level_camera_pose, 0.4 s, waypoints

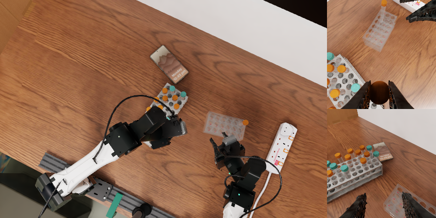R 185 1234 125, -41 37 83, 90 1 44, 38. L 34 1191 146, 66 74 13, 23 -3 -97, 20. Camera 1470, 0 98 18, 100 0 0
R546809281459537583590501544038 L509798286566574513523497403020

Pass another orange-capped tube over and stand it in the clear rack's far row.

R534810280448537577583502555038 L529796285563572472458502409015
